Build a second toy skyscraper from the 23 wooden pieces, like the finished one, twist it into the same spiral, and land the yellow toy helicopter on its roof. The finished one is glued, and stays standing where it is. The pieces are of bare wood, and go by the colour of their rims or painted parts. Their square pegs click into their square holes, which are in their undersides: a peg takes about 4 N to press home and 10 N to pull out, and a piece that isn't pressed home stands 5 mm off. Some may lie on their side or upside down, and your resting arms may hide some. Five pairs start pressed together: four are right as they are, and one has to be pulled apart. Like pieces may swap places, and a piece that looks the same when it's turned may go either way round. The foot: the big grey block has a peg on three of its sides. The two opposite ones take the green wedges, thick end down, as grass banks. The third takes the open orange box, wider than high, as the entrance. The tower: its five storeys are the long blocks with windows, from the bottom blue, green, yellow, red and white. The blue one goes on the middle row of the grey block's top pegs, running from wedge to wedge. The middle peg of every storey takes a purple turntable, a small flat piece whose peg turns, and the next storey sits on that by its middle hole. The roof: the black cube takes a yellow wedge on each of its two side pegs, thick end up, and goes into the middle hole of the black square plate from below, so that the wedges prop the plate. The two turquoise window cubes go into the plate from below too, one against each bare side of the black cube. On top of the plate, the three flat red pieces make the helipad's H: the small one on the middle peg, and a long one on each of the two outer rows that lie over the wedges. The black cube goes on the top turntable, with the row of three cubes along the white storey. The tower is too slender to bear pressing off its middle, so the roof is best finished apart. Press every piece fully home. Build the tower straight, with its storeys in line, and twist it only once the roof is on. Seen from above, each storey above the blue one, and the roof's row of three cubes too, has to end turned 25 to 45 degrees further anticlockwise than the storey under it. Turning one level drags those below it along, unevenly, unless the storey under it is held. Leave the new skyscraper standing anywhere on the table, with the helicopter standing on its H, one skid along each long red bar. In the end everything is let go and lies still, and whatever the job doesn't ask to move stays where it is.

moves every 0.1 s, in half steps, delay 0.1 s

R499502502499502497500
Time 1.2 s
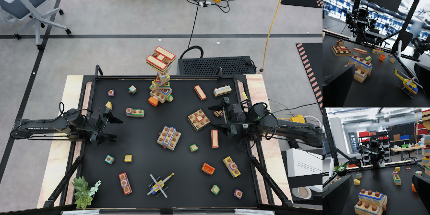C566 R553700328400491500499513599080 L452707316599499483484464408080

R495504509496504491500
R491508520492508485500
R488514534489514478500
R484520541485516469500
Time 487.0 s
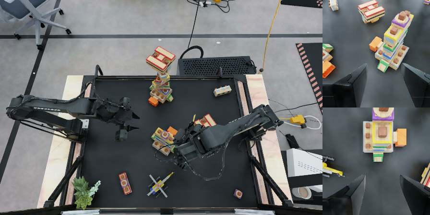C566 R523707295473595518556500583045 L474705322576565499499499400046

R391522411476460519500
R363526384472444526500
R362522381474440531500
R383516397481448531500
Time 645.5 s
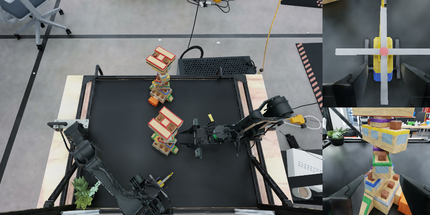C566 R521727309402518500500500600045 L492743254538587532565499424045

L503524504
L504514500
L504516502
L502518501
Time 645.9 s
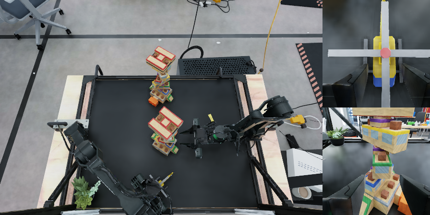C566 R521727309402518500500500600045 L493746255538587532566499424045

L501514503
L501508503
L503508504
L502506501502502501460
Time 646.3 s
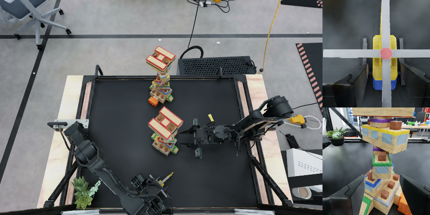C566 R521727309402518500500500600045 L493748255538587532565499424039

L500504500502502501460
L500504500502500501468
L497504501502500501473
L500504500500500500473
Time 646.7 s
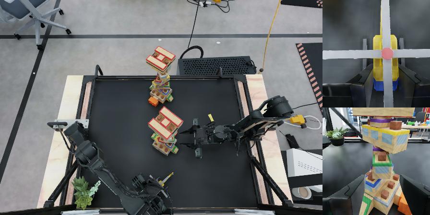C566 R521727309402518500500500600045 L493748255538587532565500424028

L499504502500500500473
L497496501
L500488500
L499478497
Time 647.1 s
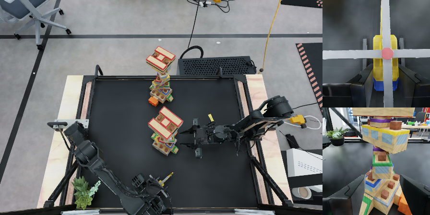C566 R521727309402518500500500600045 L493747255538587532565500424028

L501472498
L500470500
L498486499
L501496498
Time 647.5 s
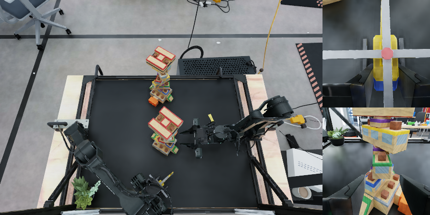C566 R521727309402518500500500600045 L493742255538587532565500424028

hold
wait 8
L499500502
L499496506499506502490
L496494511499512506490
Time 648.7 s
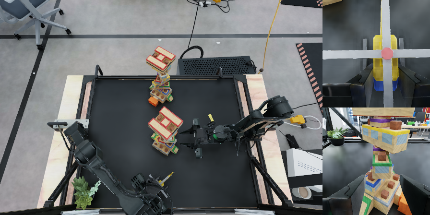C566 R521727309402518500500500600045 L492742255538587531564500423028

L495490518499518506490
L489488524498522508490
L485490528498528508490
L480490532497532510490
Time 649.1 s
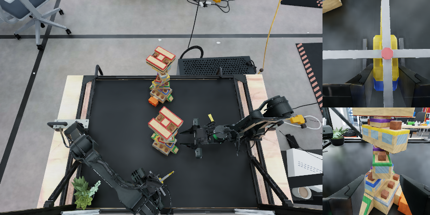C566 R521727309402518500500500600045 L490740260537590524552502415028

L475490537498536508490
L468492542496540507490
L464494542495542504490
L460496544496544503490
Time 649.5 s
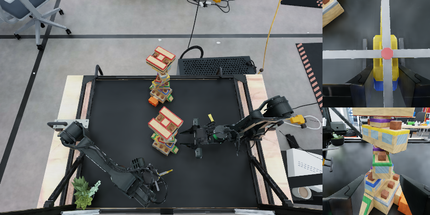C566 R521727309402518500500500600045 L485738267537592511527500404028

L455500546498546499490
L452504547497546496490
L448508545498546495490
L448512540499544493490
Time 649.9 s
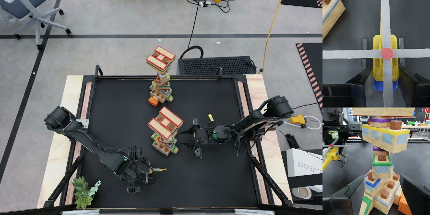C566 R521727309402518500500500600045 L475738276539592496496497400028

L448514538500540491490
L449516531501538489490
L453518531501534489490
L460514524499530490490
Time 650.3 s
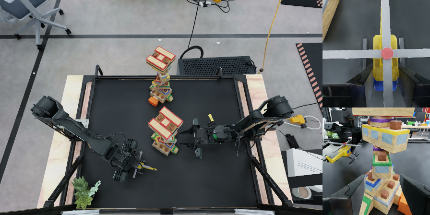C566 R521727309402518500500500600045 L464741284543589484467499406028

L467512519500524491490
L477510513501518494490
L486506508500510496490
L494502503
